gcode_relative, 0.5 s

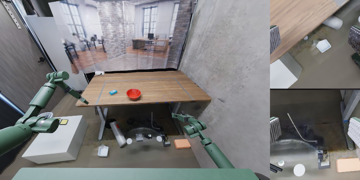R 673 -425 -69, 75 -1 -66, -2 -100 -1, 85. L 714 485 66, 28 -19 -94, -58 -82 0, 85. Base. Camera 110 1 676, 79 0 -61, 0 -100 0

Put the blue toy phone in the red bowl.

M100 (base) 25.2 -4.6 -2.7
